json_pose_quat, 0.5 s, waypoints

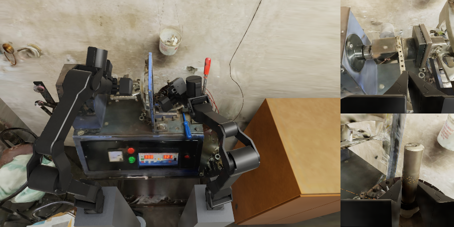R 434 -66 180, 77 50 -39, 59 -79 15, 13. L 366 162 272, 63 -7 -78, -10 -99 0, 0. Camera -175 -29 871, 57 -4 -82, -3 -100 3
{"right": {"position": [0.434, -0.066, 0.180], "rotation": [0.114, -0.778, -0.302, -0.539], "gripper": 0.013}, "left": {"position": [0.366, 0.162, 0.272], "rotation": [0.019, 0.941, -0.048, 0.334], "gripper": 0.000}}

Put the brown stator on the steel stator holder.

{"right": {"position": [0.434, -0.065, 0.182], "rotation": [0.115, -0.776, -0.303, -0.541], "gripper": 0.000}, "left": {"position": [0.366, 0.163, 0.271], "rotation": [0.017, 0.942, -0.047, 0.333]}}
